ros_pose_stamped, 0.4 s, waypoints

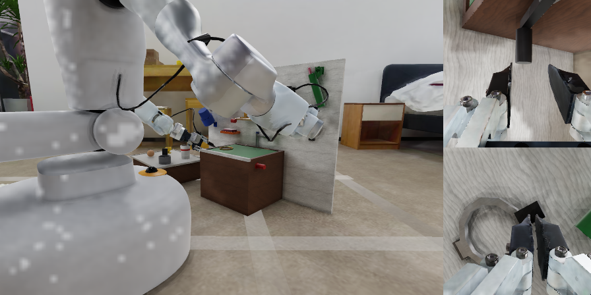R 654 -256 394, 91 42 0, 21 -45 87, 3. L 548 219 197, 77 -43 -47, -55 -7 -83, 31. Camera -212 -768 448, 62 76 -18, 77 -63 0
right_pose: {position: {x: 0.6543, y: -0.2558, z: 0.3941}, orientation: {x: 0.521, y: 0.480, z: 0.672, w: 0.213}}
right_gripper: {position: 0.0032}
left_pose: {position: {x: 0.5480, y: 0.2194, z: 0.1974}, orientation: {x: -0.551, y: 0.658, z: -0.480, w: 0.183}}
left_gripper: {position: 0.0306}

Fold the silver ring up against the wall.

right_pose: {position: {x: 0.6664, y: -0.2534, z: 0.3962}, orientation: {x: 0.522, y: 0.480, z: 0.672, w: 0.212}}
right_gripper: {position: 0.0031}
left_pose: {position: {x: 0.5479, y: 0.2196, z: 0.1972}, orientation: {x: -0.551, y: 0.658, z: -0.480, w: 0.183}}
left_gripper: {position: 0.0309}
